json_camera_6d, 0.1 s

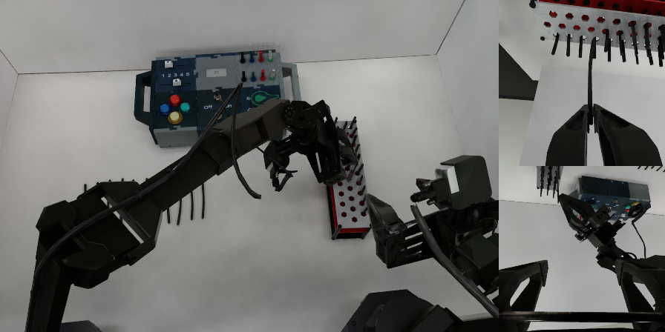R 200 39 582, -28 -44 85, -95 27 -18, 71. L 187 -15 788, 69 32 65, -8 -86 51, 3. Camera 931, -2 -43 -90
{"right": {"position": [0.200, 0.039, 0.582], "rotation": [0.154, 0.856, 0.493, -0.946, 0.272, -0.176], "gripper": 0.071}, "left": {"position": [0.187, -0.015, 0.788], "rotation": [-0.720, 0.401, 0.566, -0.078, -0.858, 0.508], "gripper": 0.003}}

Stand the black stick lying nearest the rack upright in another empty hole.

{"right": {"position": [0.200, 0.039, 0.582], "rotation": [0.154, 0.856, 0.493, -0.946, 0.272, -0.177], "gripper": 0.071}, "left": {"position": [0.198, -0.015, 0.792], "rotation": [-0.718, 0.427, 0.550, -0.085, -0.838, 0.539], "gripper": 0.000}}
